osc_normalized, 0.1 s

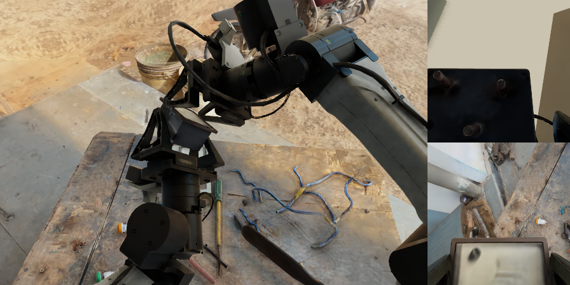R 335 85 399, 34 75 -57, 34 -66 -67, 77. L 304 100 385, 90 1 43, -32 67 66, 88. Camera -117 72 737, 73 -5 -68, -6 -100 0

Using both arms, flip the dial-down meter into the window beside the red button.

[-0.004, 0.003, -0.001, 0.000, 0.000, 0.000, 0.26, -0.013, 0.004, -0.012, 0.000, 0.000, 0.000, -0.82]
